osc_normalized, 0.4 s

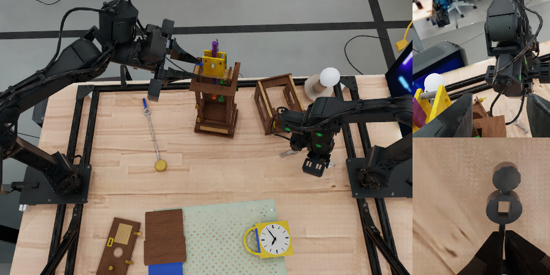R 57 -319 62, -15 -22 -96, 89 -46 -4, 2. L 164 47 395, -13 -96 -27, -96 19 -22, 30. Camera -287 1 1009, 41 3 -91, -1 -100 -4

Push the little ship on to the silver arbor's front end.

[-0.071, 0.218, 0.155, 0.019, 0.119, -0.275, 1.00, -0.355, -0.078, -0.098, 0.070, -0.276, -0.011, 0.24]
